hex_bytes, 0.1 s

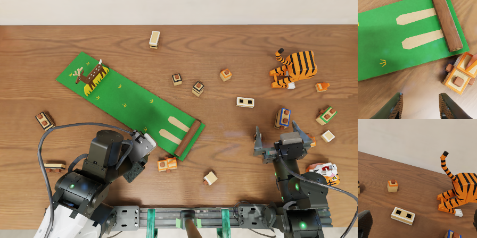R 270 591 178, -7 10 99, 96 -26 9, 92. L -106 652 123, 40 79 45, 67 8 -74, 34. Camera 784, 0 95 33, 100 0 0

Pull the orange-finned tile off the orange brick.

80080080080080080000082D87C82C71379A8C5A22
